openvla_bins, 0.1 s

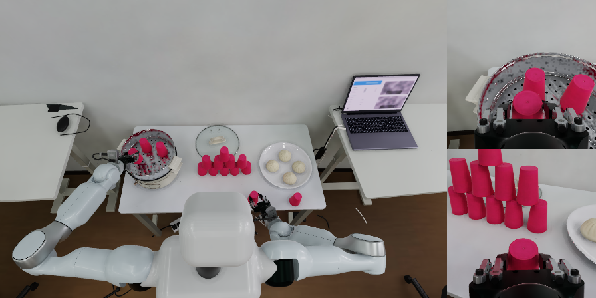R 165 252 1385, -30 -41 86, 93 -32 18, 47. L -474 18 1342, 5 -30 95, 100 3 -5, 47. Camera 1414, -1 -51 -86

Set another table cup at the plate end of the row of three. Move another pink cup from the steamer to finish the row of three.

128 128 128 128 128 128 113 128 127 127 128 128 128 113
